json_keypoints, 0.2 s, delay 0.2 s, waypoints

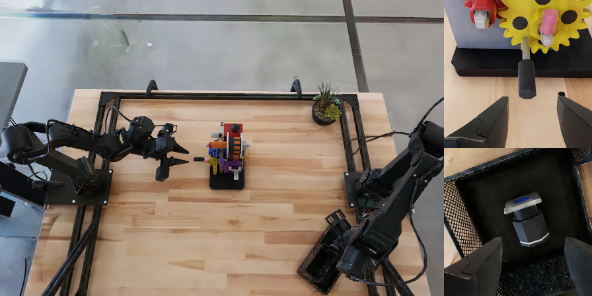R -179 -341 70, 4 -3 -100, -85 -52 -2, 39. L 94 144 72, -1 -87 -50, -100 1 0, 29. Camera -300 14 1030, 41 1 -91, 1 -100 0
{"right": {"points": [-184.4, -337.5, 189.6, -154.1, -325.6, 70.4, -204.2, -356.4, 69.1]}, "left": {"points": [94.7, 247.6, 132.6, 69.3, 143.9, 72.6, 118.4, 143.5, 72.4]}}

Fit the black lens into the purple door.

{"right": {"points": [-184.6, -337.3, 177.6, -153.4, -325.2, 58.5, -204.9, -356.8, 57.1]}, "left": {"points": [95.5, 247.4, 132.6, 69.4, 143.6, 72.9, 119.2, 143.2, 72.6]}}
